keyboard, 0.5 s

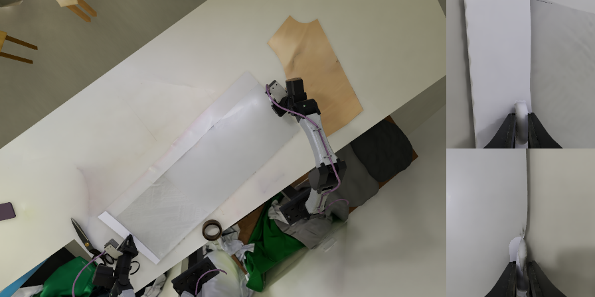R 333 1139 21, -22 97 11, 73 9 67, 9. L -315 1134 -583, 1 85 53, 68 -40 61, 9. Camera 1159, 9 98 -16, 100 -9 0

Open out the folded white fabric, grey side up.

R> d1 x9 L> x9
